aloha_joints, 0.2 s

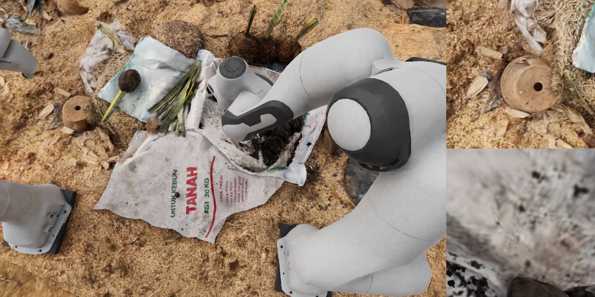R joints 4 32 29 -131 -37 155 -28, 410 -129 59, 0 -1 -100, 70 72 -1, 50. L joints 0 -37 1 -159 1 120 44, 325 443 317, -3 0 -100, 2 -100 0, 78. Camera 40 -158 923, 26 4 -96, 15 -99 0
[-0.003, -0.654, 0.019, -2.778, 0.010, 2.094, 0.776, 1.00, 0.072, 0.553, 0.498, -2.282, -0.638, 2.697, -0.489, 0.65]

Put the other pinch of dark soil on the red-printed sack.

[-0.003, -0.654, 0.019, -2.778, 0.010, 2.094, 0.776, 1.00, 0.094, 0.611, 0.476, -2.236, -0.656, 2.709, -0.485, 0.66]
